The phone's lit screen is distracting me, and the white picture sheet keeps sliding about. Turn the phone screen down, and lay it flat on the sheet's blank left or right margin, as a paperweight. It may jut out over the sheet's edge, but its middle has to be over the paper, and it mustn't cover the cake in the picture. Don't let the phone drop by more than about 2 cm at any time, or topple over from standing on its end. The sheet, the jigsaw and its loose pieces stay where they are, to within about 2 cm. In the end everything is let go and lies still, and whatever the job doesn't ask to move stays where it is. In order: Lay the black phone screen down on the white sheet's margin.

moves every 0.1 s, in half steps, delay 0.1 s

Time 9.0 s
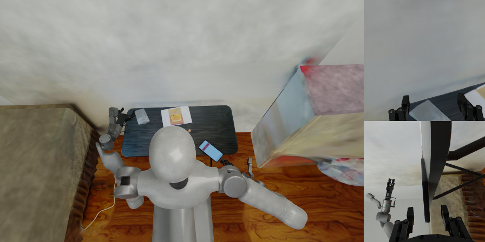C562 R553803333427501568500600499041e603729254 L405748398525526593597496475070e417775278

R474496523502500502486
R480496516502500502485e487516489
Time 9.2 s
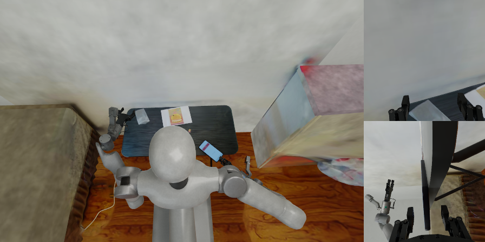C562 R549803336427500568500600500037e602730254 L405748398525526593597496475070e417775278

R489498509500500500463e489512489
R497494506502500500471
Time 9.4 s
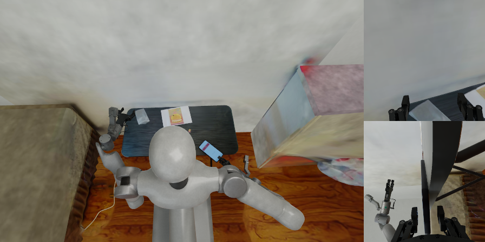C562 R548803337427500568500600499023e601731253 L405748398525526593597496475070e417775278

R500498500502500500483
R498498500500500502492
